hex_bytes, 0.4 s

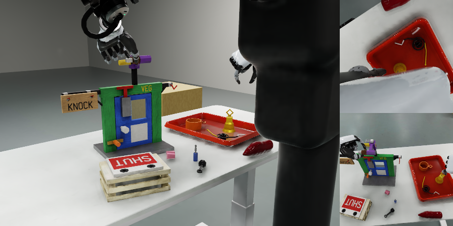R 270 178 1112, 0 100 0, -98 0 -18, 35, tips -29 103 192, -36 166 215, -42 112 160, -63 117 152, -84 123 145. L -109 80 938, 60 68 41, -52 -5 85, 37, tips 22 115 189, 23 188 198, 32 129 148, 54 134 141, 75 138 136. Camera 391, 0 25 97, 100 0 0

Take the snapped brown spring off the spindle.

8008008008008008009538008008008008008008008008008008008008008008008457F67BC80A7FD804FFF80584C7FB809789802800800800800800800800800800
